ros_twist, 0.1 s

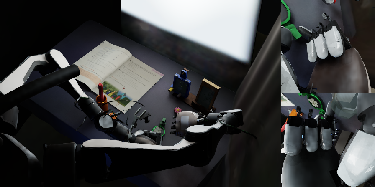R 414 -265 54, -12 -12 -99, 30 -95 8, 45, tips 21 103 76, 23 33 83, 9 71 10, 26 66 -2, 39 65 -17. L 337 -146 24, 50 8 -86, -11 -98 -16, 13, tips 37 -83 74, 36 -39 78, 25 -66 19, 40 -65 2, 52 -63 -12. Camera -208 -462 1119, 51 36 -79, 58 -82 0

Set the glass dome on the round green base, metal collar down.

right_twist: {linear: {x: 0.000, y: 0.000, z: 0.000}, angular: {x: 0.00, y: 0.00, z: 0.00}}
right_gripper: {position: 0.000}
right_thumb: {thumb_x: 0.000, thumb_y: 0.000, thumb_z: 0.000}
right_index: {index_x: 0.000, index_y: 0.000, index_z: 0.000}
right_middle: {middle_x: 0.000, middle_y: 0.000, middle_z: 0.000}
right_ring: {ring_x: 0.000, ring_y: 0.000, ring_z: 0.000}
right_little: {little_x: 0.000, little_y: 0.000, little_z: 0.000}
left_twist: {linear: {x: 0.001, y: -0.014, z: -0.020}, angular: {x: 0.00, y: 0.00, z: 0.00}}
left_gripper: {position: 0.000}
left_thumb: {thumb_x: 0.000, thumb_y: 0.000, thumb_z: 0.000}
left_index: {index_x: 0.000, index_y: 0.000, index_z: 0.000}
left_middle: {middle_x: 0.000, middle_y: 0.000, middle_z: 0.000}
left_ring: {ring_x: 0.000, ring_y: 0.000, ring_z: 0.000}
left_little: {little_x: 0.000, little_y: 0.000, little_z: 0.000}
